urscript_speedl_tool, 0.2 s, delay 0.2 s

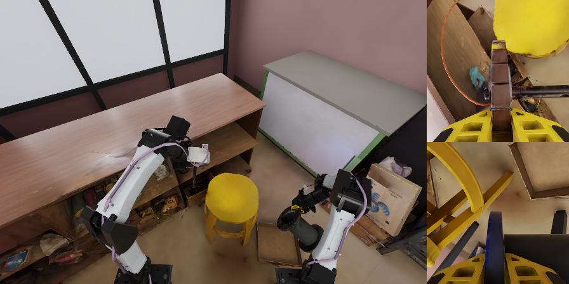R 424 948 385, -54 84 -8, 74 43 -52, 13. L -88 584 434, 31 88 36, -3 39 -92, 12. Camera 940, 0 74 67, 100 0 0

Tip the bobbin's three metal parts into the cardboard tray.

speedl(in_tool([0.053, 0.060, 0.077, -0.16, -0.02, -0.06]), a=5) # right
rq_move(255) # right
speedl(in_tool([0.000, 0.000, 0.000, 0.00, 0.00, 0.00]), a=5) # left
rq_move(255) # left
